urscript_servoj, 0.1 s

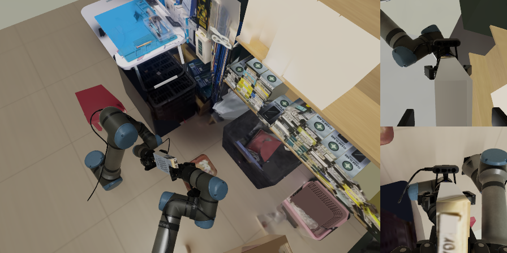R joints -48 -83 -97 -64 133 151, 347 -2 454, -24 71 -66, -94 0 34, 32. L joints -83 -121 -131 150 46 80, 316 97 365, 24 -70 68, 94 0 -33, 88. Camera 249 -277 1462, 26 36 -90, 82 -57 0
servoj([-0.8378, -1.4501, -1.6973, -1.1095, 2.3297, 2.6379]) # right
rq_move(161) # right
servoj([-1.4547, -2.1044, -2.2929, 2.6160, 0.7974, 1.3918]) # left
rq_move(0) # left

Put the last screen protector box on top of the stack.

servoj([-0.8582, -1.4446, -1.6734, -1.1519, 2.3390, 2.6130]) # right
rq_move(255) # right
